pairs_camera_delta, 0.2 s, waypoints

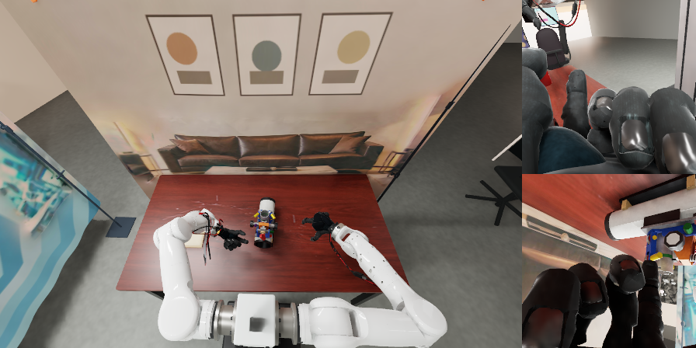R 253 288 1098, -39 67 63, 31 74 -60, 73, tips -77 -109 163, -51 -199 171, -30 -151 102, -14 -149 95, -2 -130 70. L -80 330 1110, 88 -24 -40, 33 93 16, 27, tips -26 137 201, -10 163 189, -1 133 118, 2 131 100, 14 126 83. Camera 1282, -2 -63 -77

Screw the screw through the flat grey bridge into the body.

R: position x=+0 y=+0 z=+0 grip=+2 index index_x=+0 index_y=+0 index_z=+0 little little_x=+0 little_y=+0 little_z=+0 | L: position x=+8 y=+4 z=+1 rotation rx=-7.7 ry=+1.0 rz=-6.5 grip=-1 thumb thumb_x=+0 thumb_y=+0 thumb_z=+0 ring ring_x=+0 ring_y=+0 ring_z=+0 little little_x=+0 little_y=+0 little_z=+0
